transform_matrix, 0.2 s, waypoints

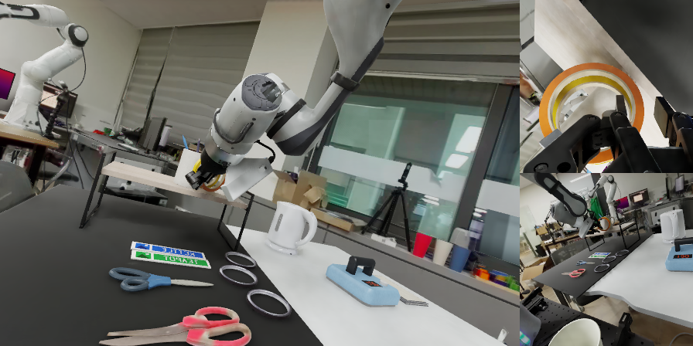R 710 205 195, 82 -10 -56, -33 72 -61, 34. Camera 50 397 264, 88 -47 0, -44 -84 30
matrix: -0.460 -0.333 0.823 0.710 -0.691 0.716 -0.097 0.205 -0.557 -0.614 -0.559 0.195; gripper: 0.034

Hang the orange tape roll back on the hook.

matrix: -0.453 -0.333 0.827 0.703 -0.696 0.712 -0.094 0.204 -0.557 -0.618 -0.555 0.199
